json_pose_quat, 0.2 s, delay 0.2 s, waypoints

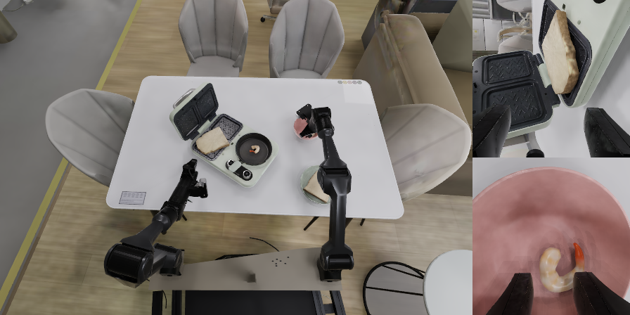R 572 -283 50, 32 -8 -94, 54 -80 25, 29. L 319 222 152, 91 -20 -35, -34 7 -94, 54. Camera -102 28 1035, 47 3 -88, 3 -100 -2
{"right": {"position": [0.572, -0.283, 0.050], "rotation": [0.088, 0.938, 0.302, 0.143], "gripper": 0.029}, "left": {"position": [0.319, 0.222, 0.152], "rotation": [0.356, -0.516, 0.640, -0.445], "gripper": 0.054}}

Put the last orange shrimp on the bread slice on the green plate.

{"right": {"position": [0.574, -0.281, 0.050], "rotation": [0.089, 0.936, 0.305, 0.154], "gripper": 0.028}, "left": {"position": [0.318, 0.222, 0.152], "rotation": [0.355, -0.515, 0.641, -0.445], "gripper": 0.055}}
